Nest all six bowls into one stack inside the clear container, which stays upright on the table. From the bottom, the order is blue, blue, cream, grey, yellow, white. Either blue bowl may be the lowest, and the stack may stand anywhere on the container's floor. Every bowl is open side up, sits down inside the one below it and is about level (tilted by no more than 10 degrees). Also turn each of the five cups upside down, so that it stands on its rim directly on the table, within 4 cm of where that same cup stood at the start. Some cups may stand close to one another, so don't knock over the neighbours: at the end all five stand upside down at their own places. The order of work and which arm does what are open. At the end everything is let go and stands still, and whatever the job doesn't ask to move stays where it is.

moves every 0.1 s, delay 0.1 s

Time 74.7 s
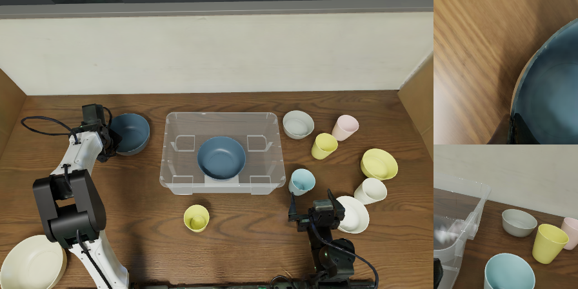C561 R564679310498508600597478503093 L402709360479592533556483581003

hold
hold
L499480506503500501506
L498461512507500502500
L498461509505500502500
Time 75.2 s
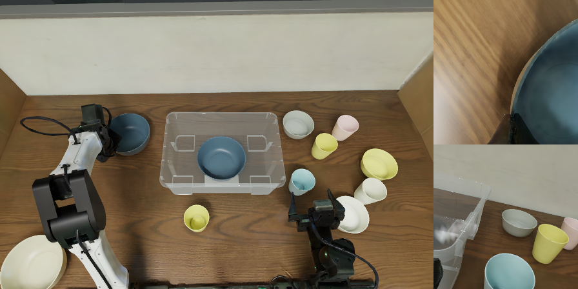C561 R564679310498508600597478503093 L402709360479592533556483581002

L499463507504500502500
L499467504503500501500
L500469503503500501500
L499470505504500502500
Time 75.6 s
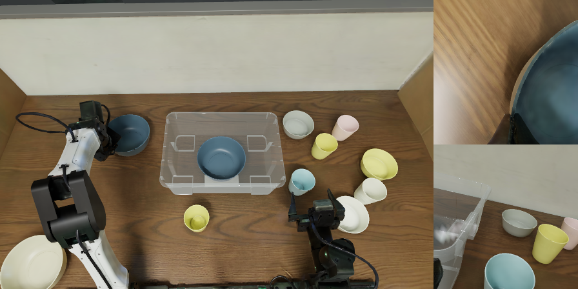C561 R564679310498508600597478503093 L403707358480594529555486582002

L498471508506500502500
L498471510507500502500
L498471510507500502500
L498471510507500502500
L498472510507500502500
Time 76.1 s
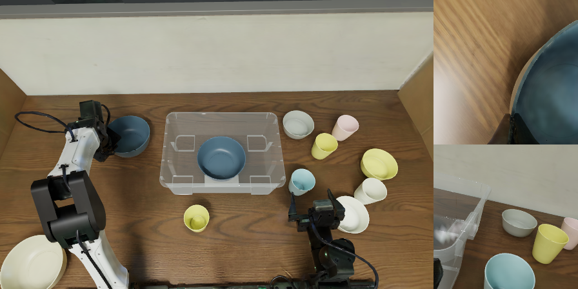C561 R564679310498508600597478503093 L403706357481594528555487582002

L498475508506500502500
L499481505505500502500
L500488502503500501500
L500496501
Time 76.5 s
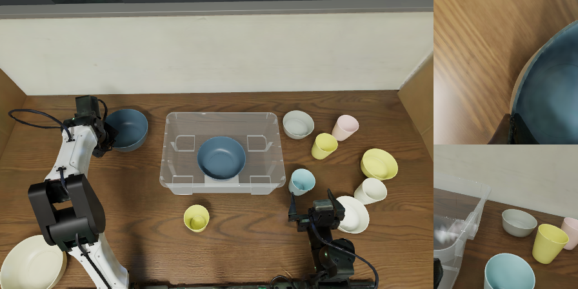C561 R564679310498508600597478503093 L403700360479592533555483581002

hold
hold
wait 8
L500487499
L501473499499501500500
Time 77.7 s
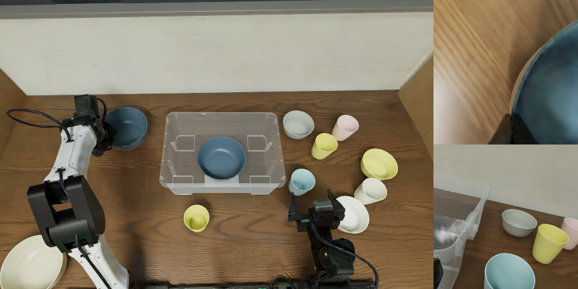C561 R564679310498508600597478503093 L403699360479592533556483581002

L503456502
L504446504502503501500
L509440505503505501500
L515439505502507501500
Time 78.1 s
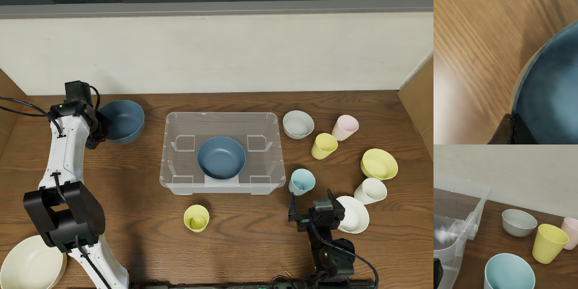C561 R564679310498508600597478503093 L403684359479592532556484581002

L532448508501512500500
L545463513501517500500
L550488511498518499500
L549501508497518498500
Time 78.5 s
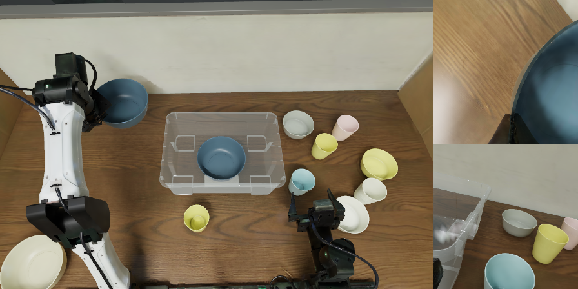C561 R564679310498508600597478503093 L412660361481590540565481573002

L545504504498516498500
L535506503498513498500
L537505500498513498500
L540503498499514498500
